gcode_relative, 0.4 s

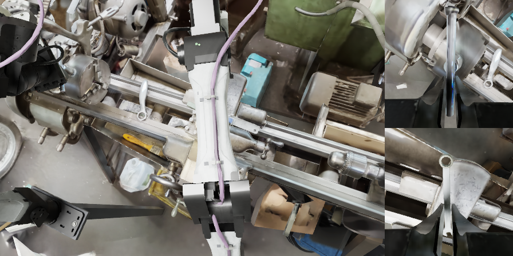R 492 -59 121, 41 15 -90, 35 -94 0, 10. L 344 280 220, 55 40 -73, 57 -82 -3, 11. Camera 206 -220 748, 21 26 -94, 37 -92 -17

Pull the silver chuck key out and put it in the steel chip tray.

T1 G91 G1 X0.5 Y0.8 Z14.7 A1.0 B-1.8 C0.1 S0.0
T2 G91 G1 X-19.8 Y12.2 Z20.8 A-0.4 B-0.8 C-1.4 S0.0
